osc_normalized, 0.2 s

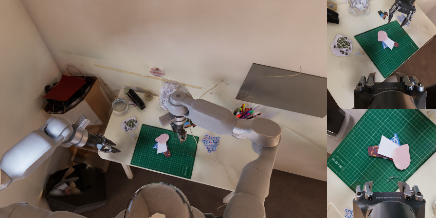R 452 -105 50, -12 -3 -99, 89 44 -12, 62. L 383 183 135, -1 -64 -77, -76 -49 42, 49. Camera -31 -2 1362, 44 -3 -90, -4 -100 1

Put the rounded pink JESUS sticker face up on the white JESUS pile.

[0.015, 0.166, -0.015, 0.006, 0.024, 0.093, -0.23, 0.000, 0.000, 0.000, 0.000, 0.000, 0.000, 0.01]
